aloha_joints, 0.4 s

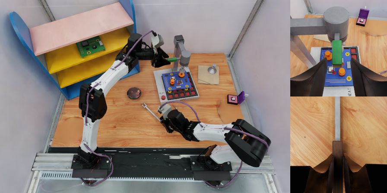R joints 50 76 22 14 6 4, 208 -79 29, 55 51 -66, 68 -73 0, 16. L joints -29 122 116 -7 51 12, 455 -88 295, 16 -97 -16, -99 -16 -2, 41. Camera -180 -12 966, 52 4 -85, 2 -100 -4
[-0.506, 2.134, 2.020, -0.127, 0.886, 0.216, 0.46, 0.865, 1.330, 0.376, 0.241, 0.100, 0.077, 0.18]

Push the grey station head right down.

[-0.530, 2.198, 2.078, -0.132, 0.863, 0.198, 0.41, 0.864, 1.372, 0.359, 0.287, 0.099, 0.077, 0.00]
